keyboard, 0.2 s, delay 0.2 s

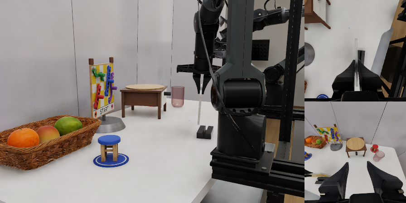R 231 1 1170, -82 53 19, 22 0 97, 51. L 163 128 924, 3 93 36, 98 4 -19, 6. Camera 282, 0 18 98, 100 0 0

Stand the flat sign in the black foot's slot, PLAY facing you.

R> x1 L> d4 f4 s3 k1 e1 x6
